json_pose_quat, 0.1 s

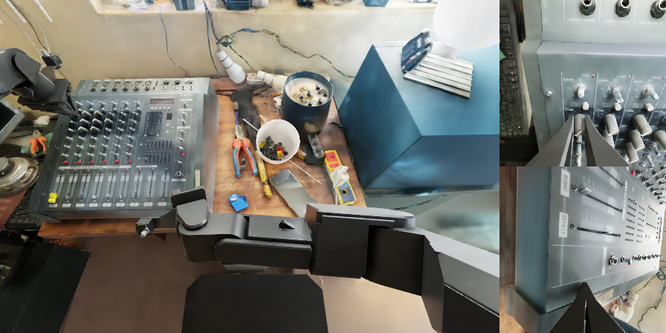R 429 173 114, 72 36 -59, 61 9 79, 0. L 650 508 162, 20 -1 -98, 4 -100 2, 11. Base. Camera 220 24 611, 50 0 -87, 0 -100 0
{"right": {"position": [0.429, 0.173, 0.114], "rotation": [0.199, 0.540, 0.711, 0.405], "gripper": 0.000}, "left": {"position": [0.650, 0.508, 0.162], "rotation": [0.007, 0.995, 0.019, 0.100], "gripper": 0.011}, "base": [0.000, 0.000, 0.000]}

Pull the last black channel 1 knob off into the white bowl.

{"right": {"position": [0.425, 0.170, 0.105], "rotation": [0.197, 0.541, 0.717, 0.393]}, "left": {"position": [0.649, 0.506, 0.173], "rotation": [0.008, 0.995, 0.014, 0.098], "gripper": 0.000}}
